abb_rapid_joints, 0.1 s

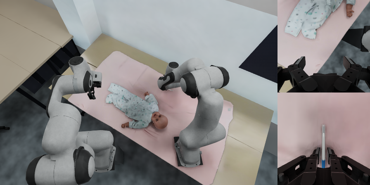R joints 10 23 0 -138 1 160 81, 485 -225 23, 0 1 -100, -89 45 0, 17. L joints 1 -41 1 -154 0 112 46, 325 321 311, -1 -1 -100, -100 -1 1, 85. Camera -172 34 1244, 46 -1 -89, -5 -100 -2
T_ROB_R: MoveAbsJ [9.9,22.9,-0.1,-137.6,0.6,160.5,81.2], vmax, fine, tool0;
T_ROB_R: g_MoveTo 17.1;
T_ROB_L: MoveAbsJ [1.1,-41.4,0.6,-154.0,0.3,112.1,45.8], vmax, fine, tool0;
T_ROB_L: g_MoveTo 85.0;

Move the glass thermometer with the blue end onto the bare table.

T_ROB_R: MoveAbsJ [9.7,22.9,-0.1,-137.6,0.6,160.5,80.7], vmax, fine, tool0;
T_ROB_R: g_MoveTo 0.2;
